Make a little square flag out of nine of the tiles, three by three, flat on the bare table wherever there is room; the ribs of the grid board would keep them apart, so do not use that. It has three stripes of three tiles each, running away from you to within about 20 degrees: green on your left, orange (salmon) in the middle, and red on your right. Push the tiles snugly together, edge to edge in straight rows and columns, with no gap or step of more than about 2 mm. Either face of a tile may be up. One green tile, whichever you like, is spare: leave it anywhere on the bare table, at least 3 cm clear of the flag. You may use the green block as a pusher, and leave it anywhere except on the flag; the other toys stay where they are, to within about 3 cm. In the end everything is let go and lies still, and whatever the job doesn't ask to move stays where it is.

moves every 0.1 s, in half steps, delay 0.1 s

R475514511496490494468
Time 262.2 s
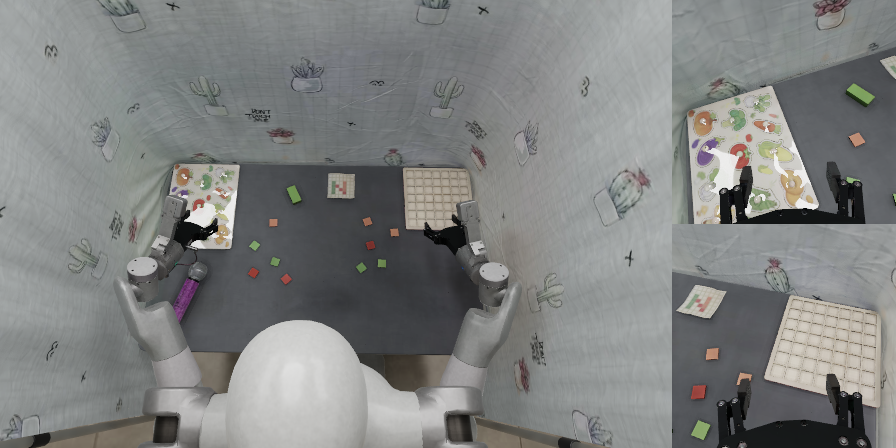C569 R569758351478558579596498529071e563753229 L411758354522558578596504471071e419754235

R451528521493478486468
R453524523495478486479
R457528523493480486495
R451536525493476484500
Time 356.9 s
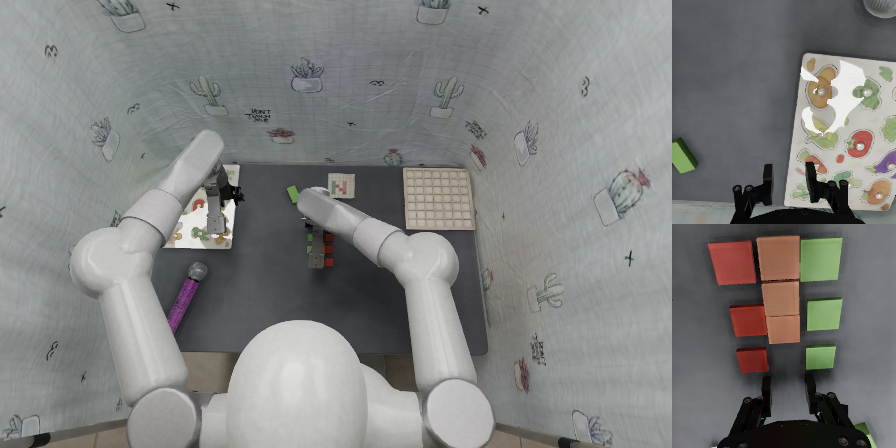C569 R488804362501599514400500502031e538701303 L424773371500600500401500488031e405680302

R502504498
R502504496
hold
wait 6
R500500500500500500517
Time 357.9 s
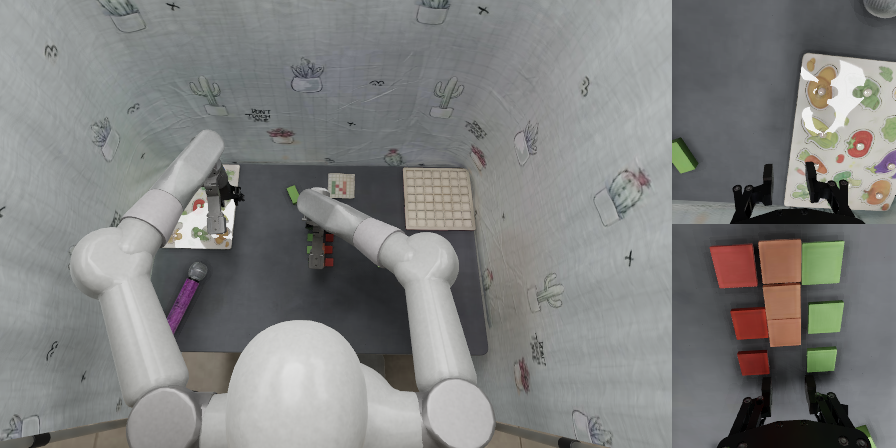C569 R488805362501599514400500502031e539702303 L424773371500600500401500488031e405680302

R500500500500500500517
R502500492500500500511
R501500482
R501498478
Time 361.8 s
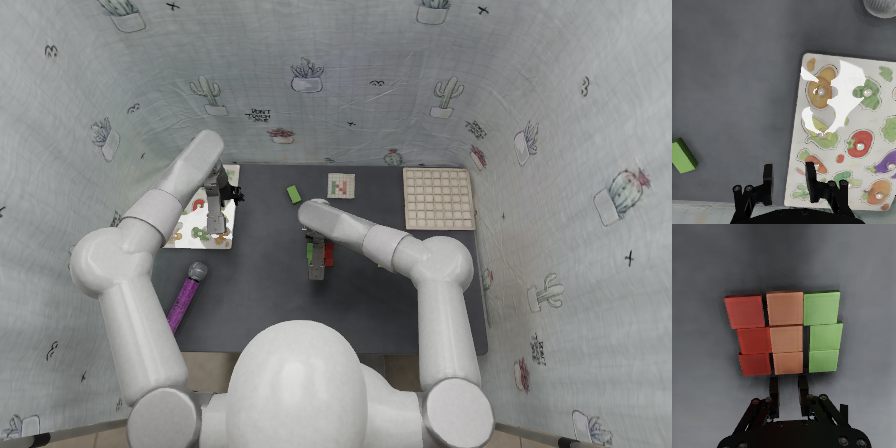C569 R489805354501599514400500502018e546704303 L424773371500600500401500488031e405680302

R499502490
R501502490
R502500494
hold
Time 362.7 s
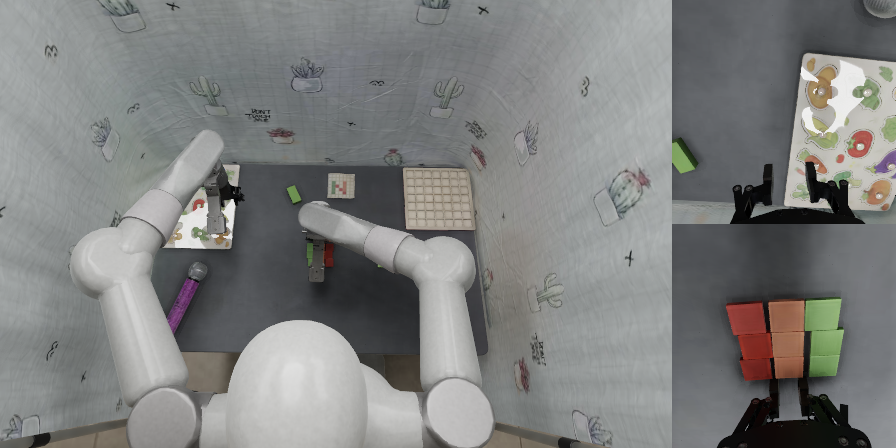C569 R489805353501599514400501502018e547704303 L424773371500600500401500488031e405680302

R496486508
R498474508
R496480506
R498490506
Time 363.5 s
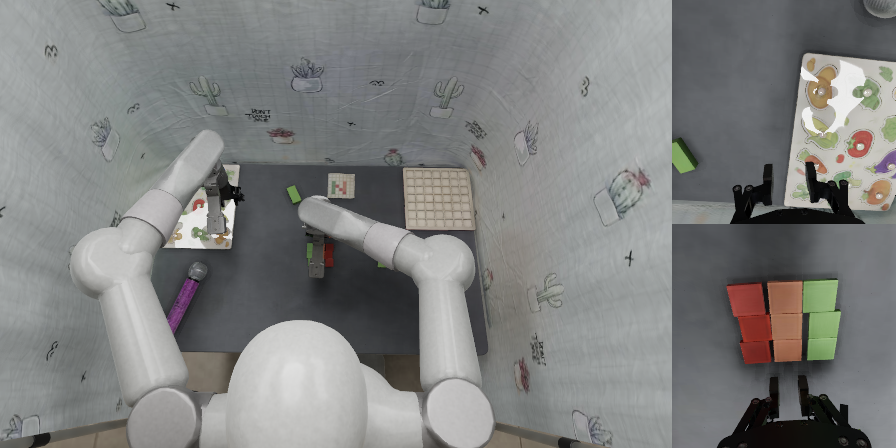C569 R489802355501599514400500504021e547702303 L424773371500600500401500488031e405680302

R519496481496538504515
R519498479496538504500
R519500481496538502500
R515500479496538502500
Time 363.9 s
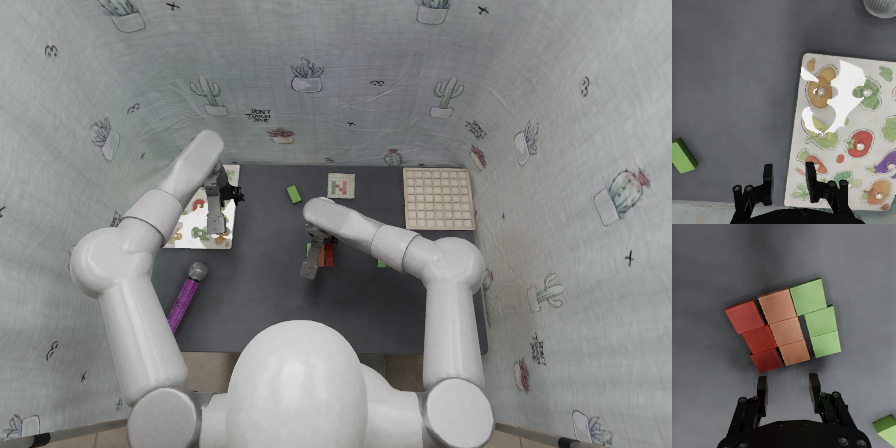C569 R492801352503599512405499531039e552703303 L424773371500600500401500488031e405680302

R515502479496538504500
R515502481496538504500
R517504483496538502500e516492499
R513504481496538502500e514490501
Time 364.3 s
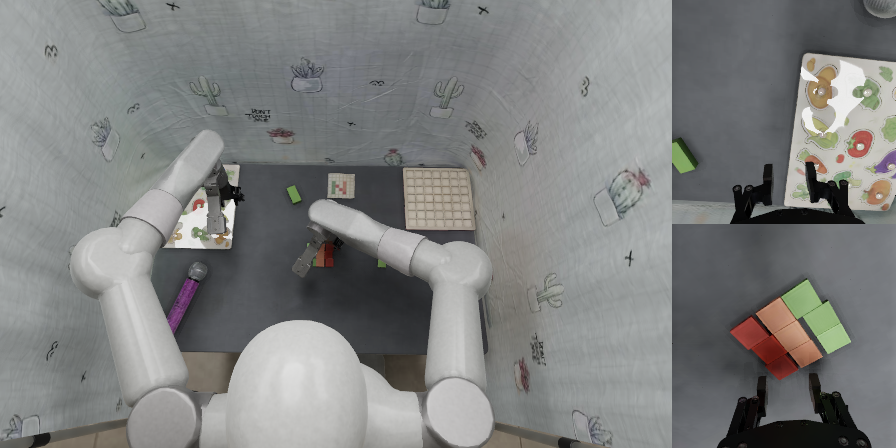C569 R495801348503600509418498557039e556705302 L424773371500600500401500488031e405680302

R517498489500536502500
R513498489498536504500
R513504485496538504500
R511506485496538502500
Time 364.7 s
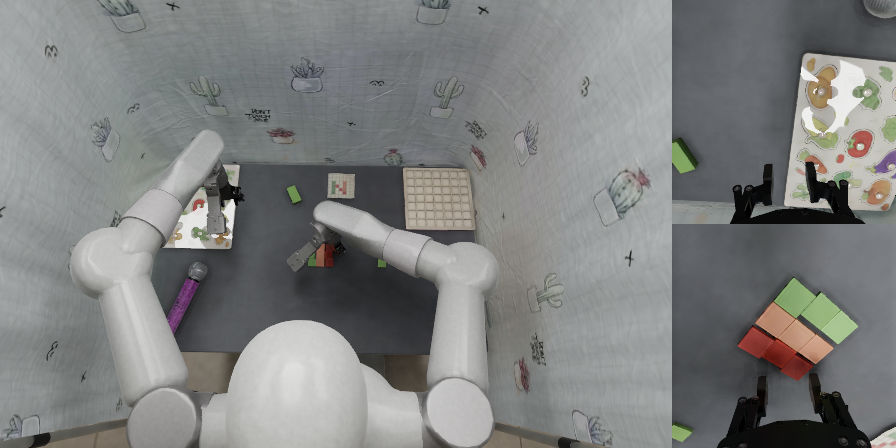C569 R498801346503600507436497577039e559704301 L424773371500600500401500488031e405680302

R511506485496538502500e510496499
R509504485496538504500e510494499
R514500493498538502500
R512500493498538502500
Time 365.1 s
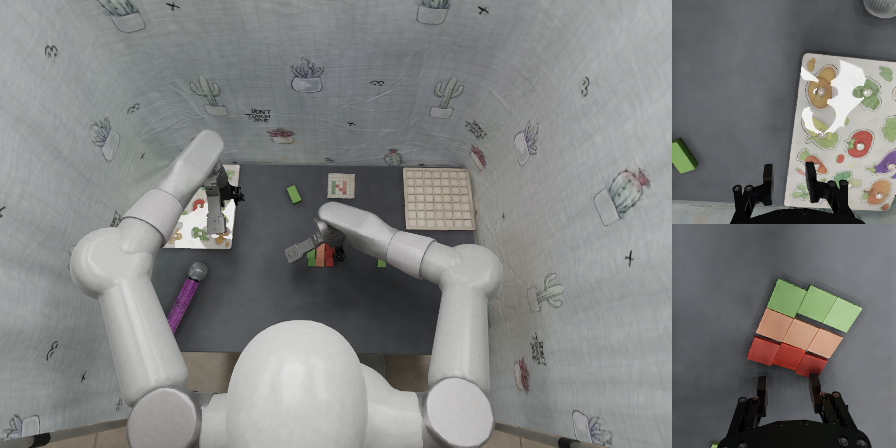C569 R500801343502600503461498592039e561705300 L424773371500600500401500488031e405680302

R507504490498538502500
R505506488496538502500
R503506490496538504500
R504506494496538504500
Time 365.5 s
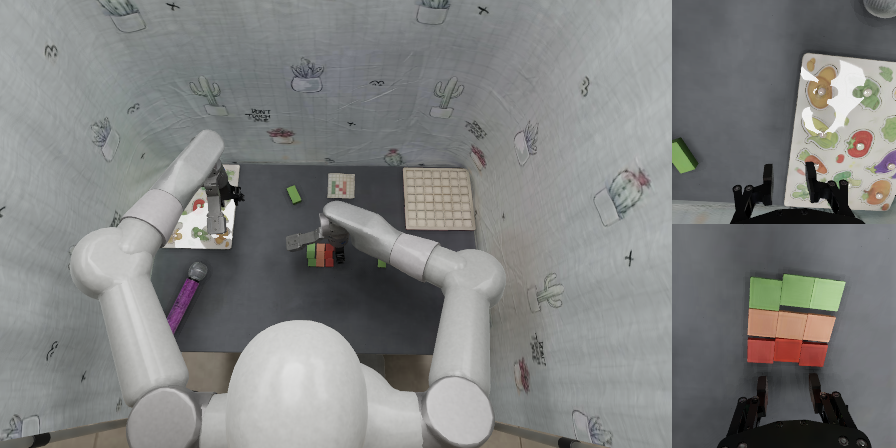C569 R502801342502600501488499599039e563708299 L424773371500600500401500488031e405680302

R504516494498522502500
R502522496
R502520496
R494508498
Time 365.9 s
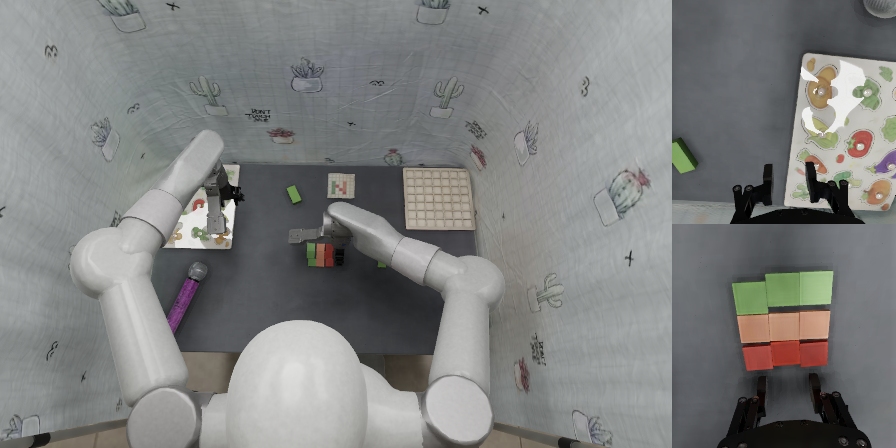C569 R503804341500600500502500600039e564711297 L424773371500600500401500488031e405680302

R488502499
R484502501
R486502501
R490502501
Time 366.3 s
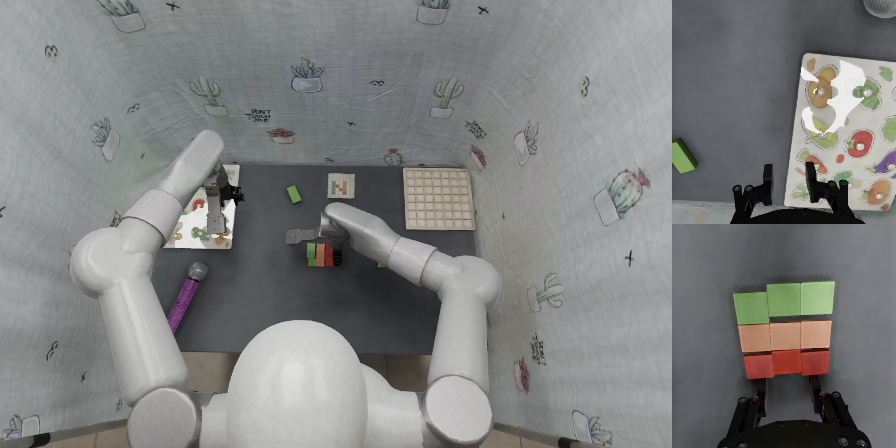C569 R501805341500600500502500600039e562712298 L424773371500600500401500488031e405680302

R492500500e490492507
R490500501e488492507
R492498504
R496500502
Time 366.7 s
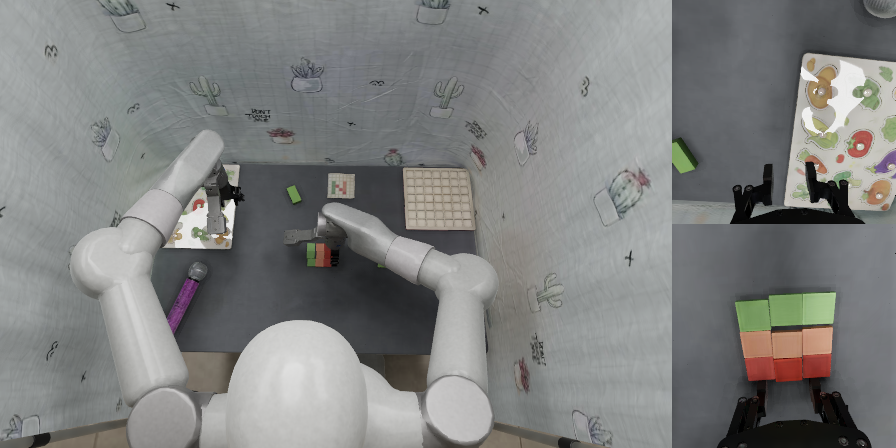C569 R499805341500600500502500600039e561711298 L424773371500600500401500488031e405680302

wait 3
R506500500
R510500499
R514500501
R514500501
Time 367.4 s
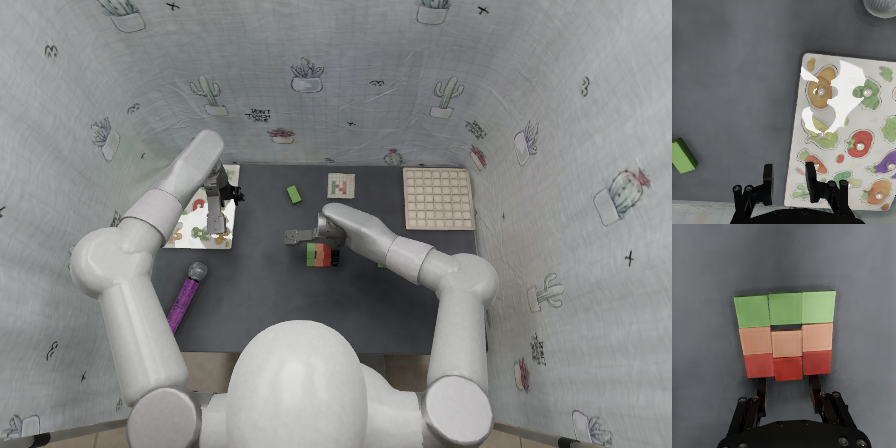C569 R500805341500600500502500600039e561711298 L424773371500600500401500488031e405680302

R512498501
R506498500
hold
hold
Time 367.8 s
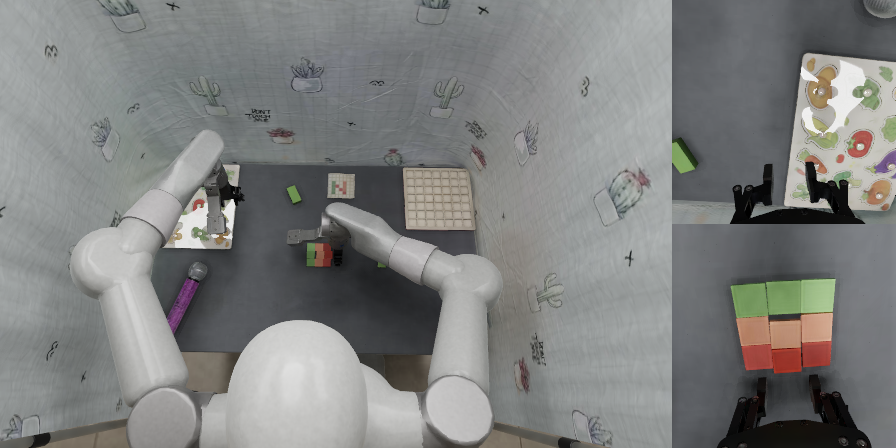C569 R501805341500600500502500600039e563711298 L424773371500600500401500488031e405680302

hold
hold
R500500502500500500478
R500500502500500500478
R500500500500500500485
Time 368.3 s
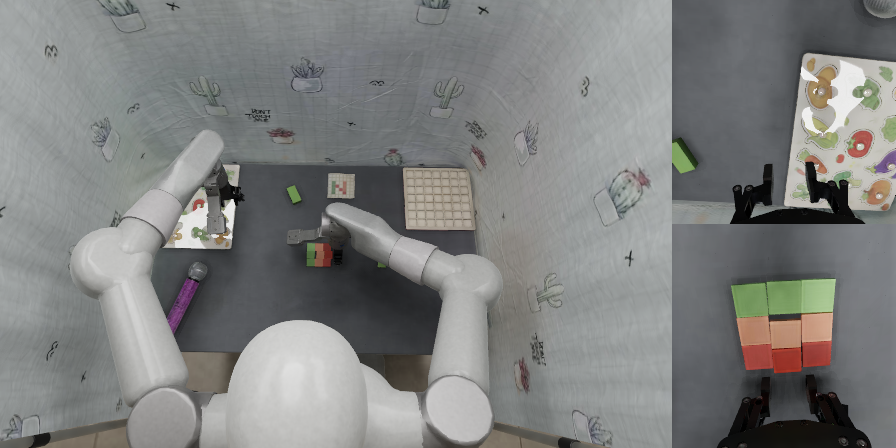C569 R502805341500600500502500600026e563711298 L424773371500600500401500488031e405680302

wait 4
R500502500
R500504500
R494504500
R490502499
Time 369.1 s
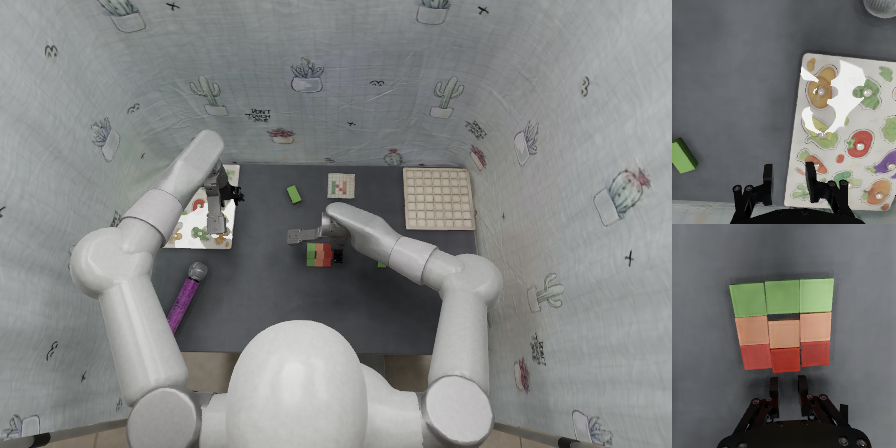C569 R502805341500600500502500600017e563711298 L424773371500600500401500488031e405680302

R490502499
R490502499
R488502499
R488502497
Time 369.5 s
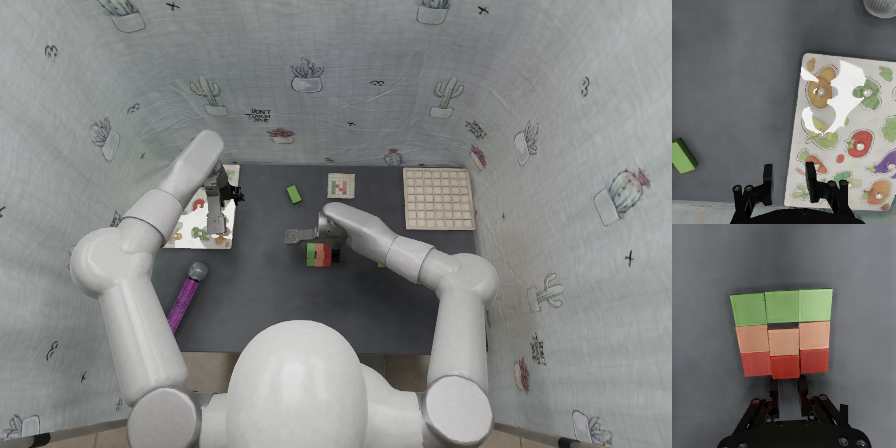C569 R500805341500600500502500600017e561711298 L424773371500600500401500488031e405680302

R494502498
hold
hold
hold
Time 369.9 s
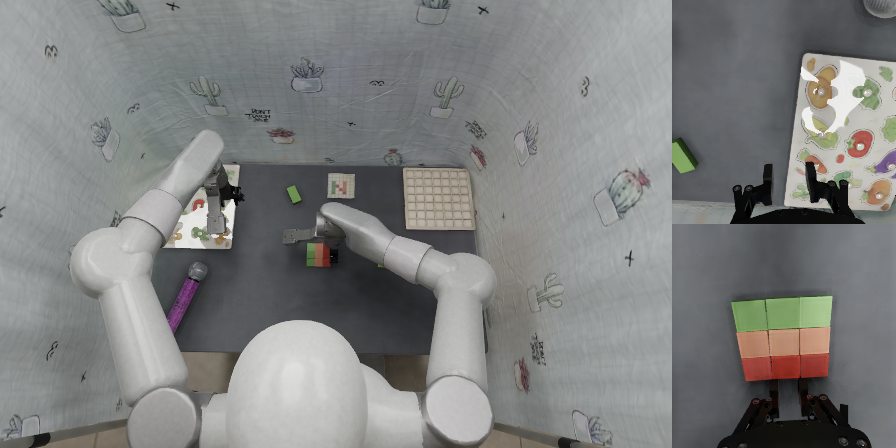C569 R499805341500600500502500600017e560711298 L424773371500600500401500488031e405680302

hold
R508500498
R514500499
R516500499
R512488499
R508476500
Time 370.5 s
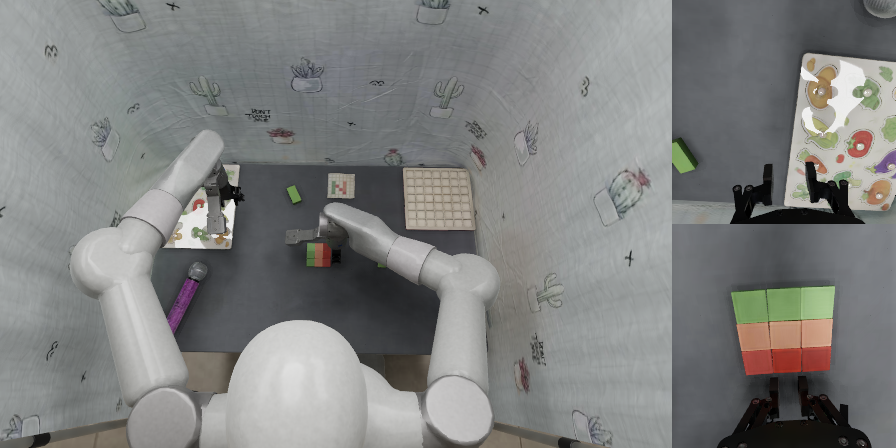C569 R500805341500600500502500600017e562711298 L424773371500600500401500488031e405680302

R506480504
R504490506
R502496502
hold
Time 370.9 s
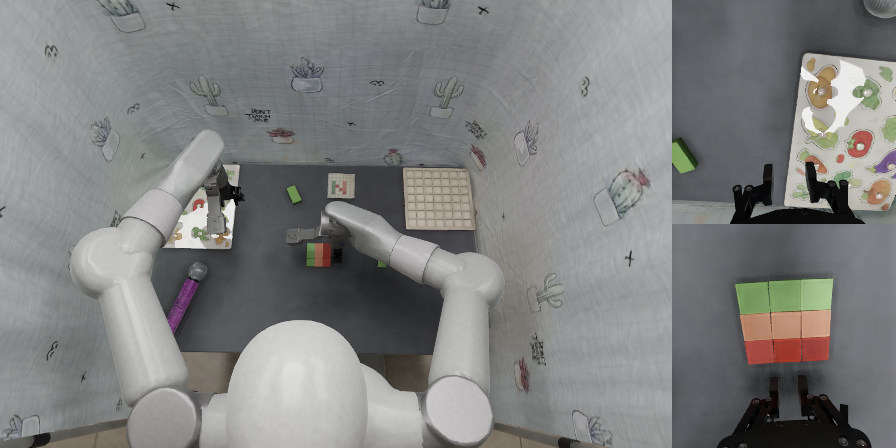C569 R501802341500600500502500600017e564709298 L424773371500600500401500488031e405680302

hold
R502498502
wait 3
R516460501500500500525
R534422500500500500525
R541410508502500500517
R539416508
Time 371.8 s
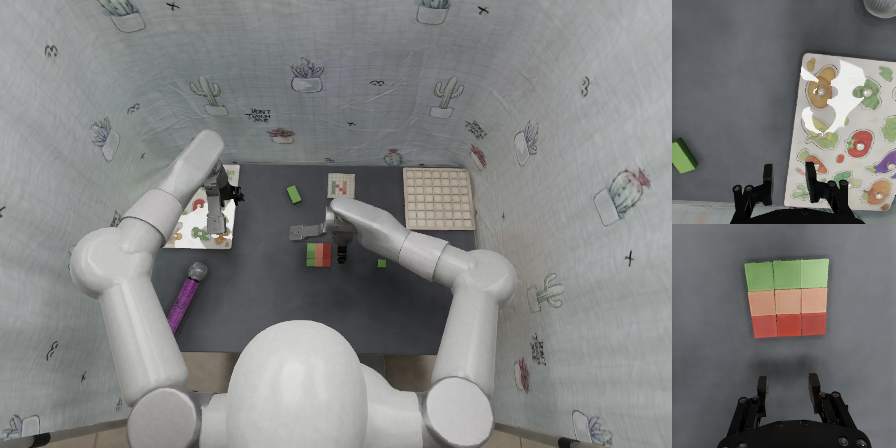C569 R505793340500600499502501600040e568704299 L424773371500600500401500488031e405680302

R522452507
R510484507
hold
hold
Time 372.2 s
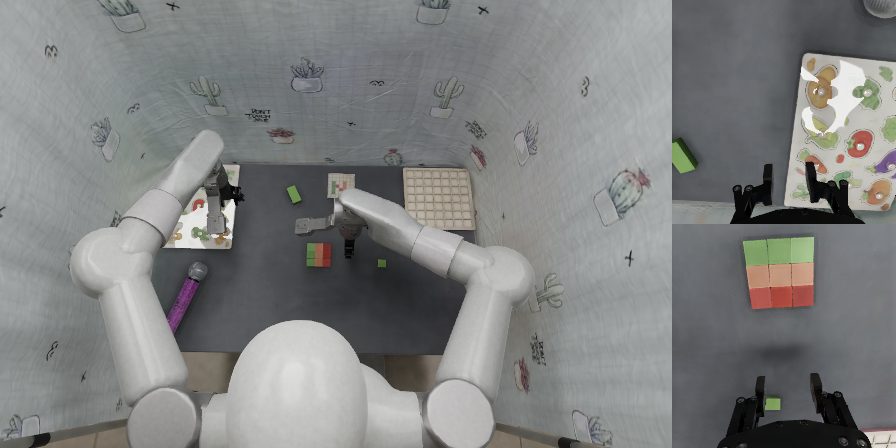C569 R509784341500600500502500600042e573698298 L424773371500600500401500488031e405680302

hold
hold
hold
hold
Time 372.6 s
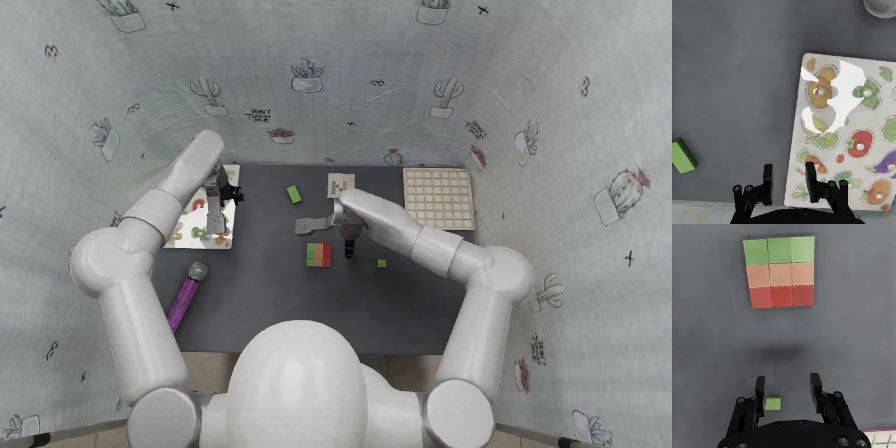C569 R509785341500600500502500600042e573698298 L424773371500600500401500488031e405680302

hold
hold
hold
hold
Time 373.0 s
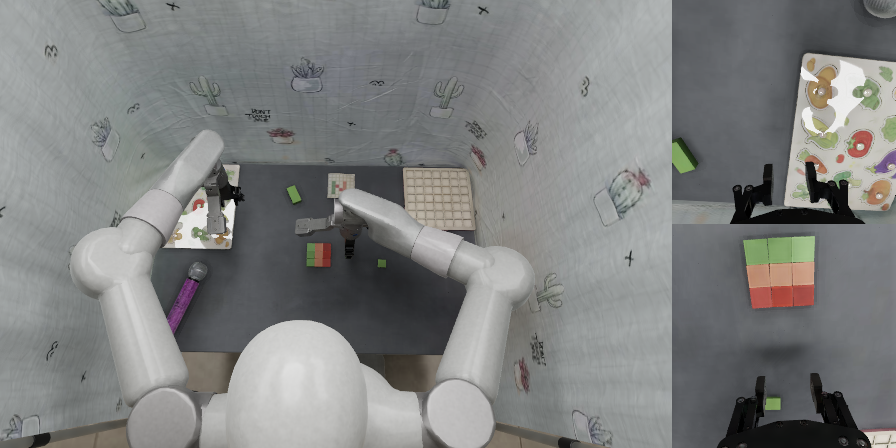C569 R509785341500600500502500600042e573698298 L424773371500600500401500488031e405680302

hold
hold
hold
hold
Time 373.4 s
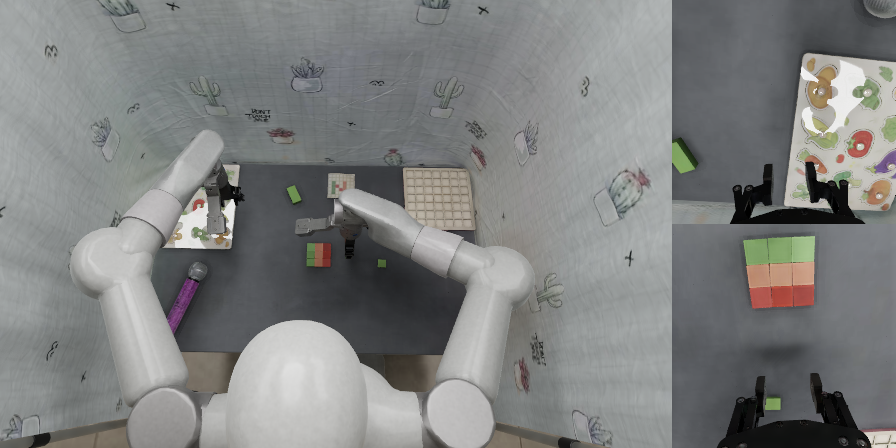C569 R509785341500600500502500600042e573698298 L424773371500600500401500488031e405680302

done
